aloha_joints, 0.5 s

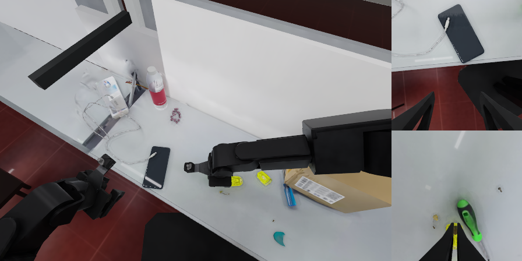R joints -47 23 104 -95 -44 1 67, 373 -50 58, 0 0 -100, 100 -5 0, 4. L joints -29 -31 3 120 27 -22 -63, 321 255 145, 35 -24 -90, -57 -82 -1, 61. Torso joints 30. Base. Camera 217 26 655, 49 -1 -87, -1 -100 1
[-0.512, -0.539, 0.056, 2.099, 0.478, -0.392, -1.102, 0.61, -0.819, 0.407, 1.813, -1.654, -0.770, 0.017, 1.174, 0.04, 0.030, 0.000, 0.000, 0.000]

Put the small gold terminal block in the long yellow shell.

[-0.512, -0.539, 0.056, 2.099, 0.478, -0.392, -1.102, 0.60, -0.879, 0.547, 1.916, -1.658, -0.642, 0.240, 1.009, 0.00, 0.030, 0.000, 0.000, 0.000]
